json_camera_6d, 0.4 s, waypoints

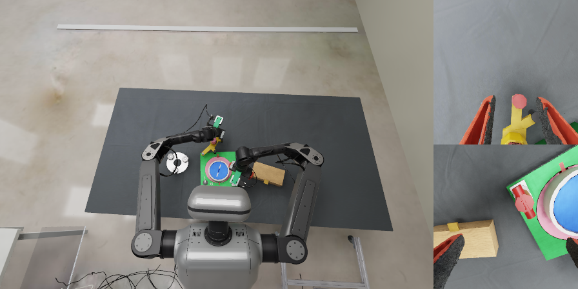R 125 151 1042, 2 45 89, -88 -41 23, 97. L 6 -88 1185, 24 -19 95, 90 40 -15, 40. Camera 1225, 0 -37 -93
{"right": {"position": [0.125, 0.151, 1.042], "rotation": [-0.470, 0.792, -0.390, -0.882, -0.411, 0.228], "gripper": 0.097}, "left": {"position": [0.006, -0.088, 1.185], "rotation": [0.350, -0.898, -0.266, 0.905, 0.398, -0.152], "gripper": 0.040}}

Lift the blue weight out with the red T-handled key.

{"right": {"position": [0.102, 0.172, 1.055], "rotation": [0.012, 0.856, -0.517, -1.000, 0.019, 0.008], "gripper": 0.097}, "left": {"position": [0.006, -0.088, 1.185], "rotation": [0.351, -0.897, -0.267, 0.904, 0.399, -0.152], "gripper": 0.040}}
